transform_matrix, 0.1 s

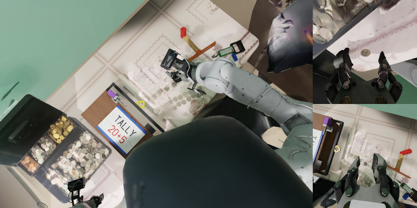R 440 -124 191, 50 50 -71, 71 -71 0, 36. L 23 379 9, 7 -1 -100, 0 -100 1, 80. Camera 190 20 1054, 15 -5 -99, -32 -95 0
right matrix: 0.501 0.705 0.501 0.440 0.500 -0.709 0.497 -0.124 0.706 0.002 -0.708 0.191; gripper: 0.036
left matrix: 0.998 0.005 0.069 0.023 0.005 -1.000 -0.005 0.379 0.069 0.006 -0.998 0.009; gripper: 0.080

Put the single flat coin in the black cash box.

right matrix: 0.502 0.705 0.501 0.440 0.499 -0.709 0.498 -0.124 0.706 0.000 -0.708 0.191
left matrix: 0.998 0.005 0.068 0.022 0.005 -1.000 -0.003 0.380 0.068 0.003 -0.998 0.009; gripper: 0.038
